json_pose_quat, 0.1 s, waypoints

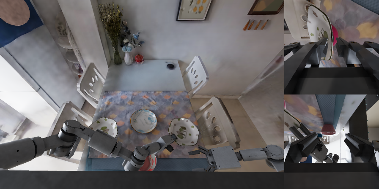R 258 -256 162, -1 88 -48, -100 -1 0, 68. L 394 -190 111, 42 -58 -70, -37 60 -71, 21. Base. Camera 106 -3 888, 65 1 -76, 1 -100 -1
{"right": {"position": [0.258, -0.256, 0.162], "rotation": [0.357, -0.613, 0.605, 0.361], "gripper": 0.068}, "left": {"position": [0.394, -0.190, 0.111], "rotation": [0.129, -0.260, 0.885, -0.364], "gripper": 0.021}, "base": [0.000, 0.000, 0.000]}

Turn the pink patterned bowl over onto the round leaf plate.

{"right": {"rotation": [0.356, -0.618, 0.603, 0.359]}, "left": {"position": [0.379, -0.170, 0.139], "rotation": [0.132, -0.259, 0.885, -0.364], "gripper": 0.022}, "base": [-0.001, 0.001, 0.001]}
